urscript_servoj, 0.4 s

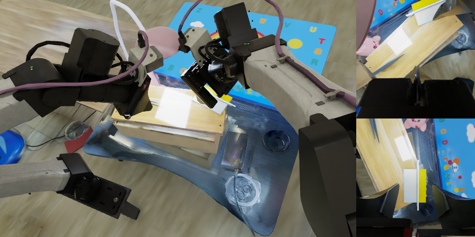R joints 37 102 77 -27 -25 -29, 321 35 230, 19 68 -71, 96 -27 0, 74. L joints -28 55 49 -43 4 5, 216 148 264, 54 -37 -76, -57 -82 0, 0. Camera -34 -135 761, 40 34 -85, 37 -91 -19
servoj([0.6378, 1.7772, 1.3467, -0.4701, -0.4443, -0.5010]) # right
rq_move(39) # right
servoj([-0.4930, 0.9568, 0.8487, -0.7503, 0.0772, 0.0915]) # left
rq_move(255) # left

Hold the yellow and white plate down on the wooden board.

servoj([0.6334, 1.8003, 1.2542, -0.3751, -0.4447, -0.5072]) # right
rq_move(40) # right
